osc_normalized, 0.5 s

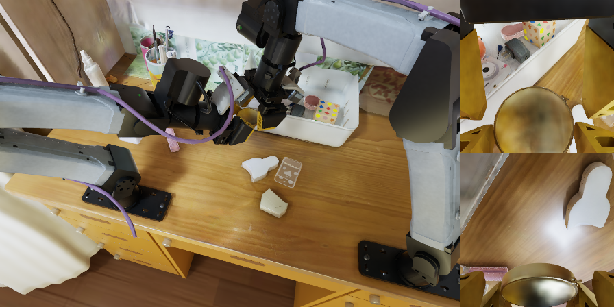R 218 66 128, -19 20 -96, -77 -64 2, 74. L 201 87 124, 56 -67 -48, -76 -64 1, 54. Camera -198 20 560, 56 13 -82, 25 -97 1

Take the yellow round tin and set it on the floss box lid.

[0.048, -0.194, 0.122, 0.005, -0.010, -0.004, -0.62, -0.009, 0.066, -0.006, 0.005, 0.005, -0.003, 0.70]
